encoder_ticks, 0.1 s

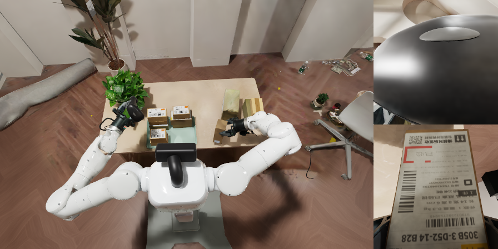R joints 19 -32 -70 -77 -92 20 -58, 406 -250 137, 15 80 -58, -91 33 23, 74. L joints 140 -25 -120 -123 -8 -16 7, 442 267 345, 89 -46 7, -22 -54 -81, 50. Camera -199 -46 1256, 49 1 -87, 0 -100 -2
2262,1683,1252,1177,1002,2272,1392,74,3642,1769,679,651,1961,1870,2126,50

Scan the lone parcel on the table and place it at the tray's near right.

2354,1716,1226,1065,1091,2080,1459,34,3642,1769,679,651,1961,1870,2126,5
